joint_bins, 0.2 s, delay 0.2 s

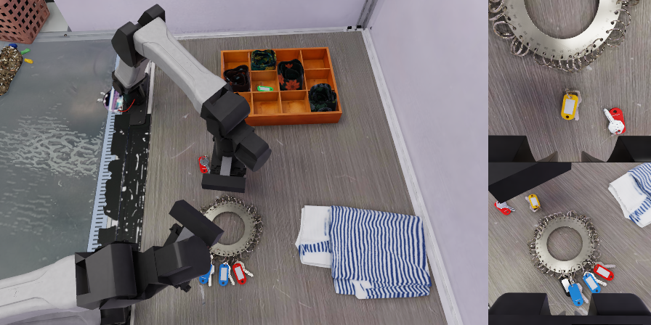R joints 11 56 51 -57 -20 -32, 191 -231 139, 37 42 -83, 75 -67 -1, 10. L joints -47 123 107 -75 2 53, 286 44 77, -3 -1 -100, -98 17 3, 27. Camera 291 -361 832, 3 45 -89, 100 -7 0

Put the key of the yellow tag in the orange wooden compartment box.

128 128 128 128 128 128 40 125 130 129 128 127 134 97
